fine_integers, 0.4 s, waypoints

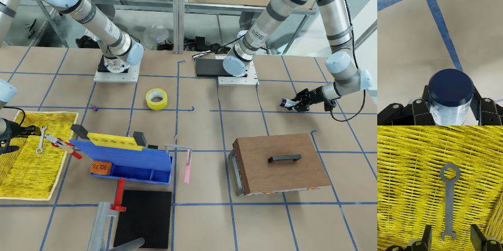R 509 -633 76, -31 -6 -95, 21 -98 -1, 51. L 298 619 50, -18 -47 -86, 93 -36 0, 47. Camera 860 13 813, -48 5 -87, 1 100 5
50949,-63340,7606,30572,3246,-4935,5066,29797,61923,5042,22848,15759,-6206,4719

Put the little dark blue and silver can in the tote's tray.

50920,-63325,7577,30557,3262,-4931,5015,35868,49560,7547,25241,15048,-6509,747
